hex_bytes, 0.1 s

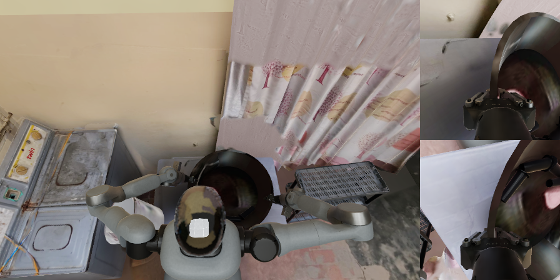R 375 1410 519, -34 88 35, -88 -42 20, 13. L -61 1409 639, 49 82 28, 87 -42 -27, 15. Camera 1560, 2 83 56, 100 -2 0

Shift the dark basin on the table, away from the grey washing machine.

80C7B581180881780EFFF7EC81D8448017F1801FFF
